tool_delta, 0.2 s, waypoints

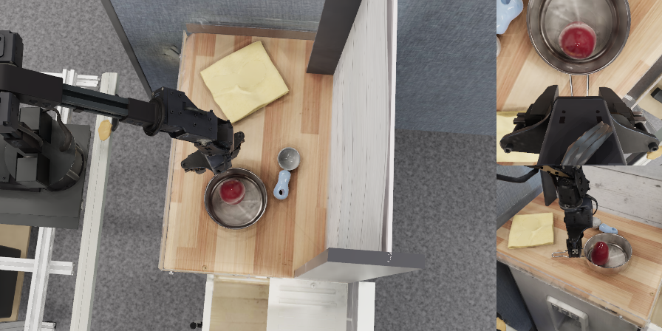R -53 906 213, 0 100 0, -88 0 -47, 46. Camera 959, 0 98 22, 100 0 0

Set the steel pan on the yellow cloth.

R499501510500500499493
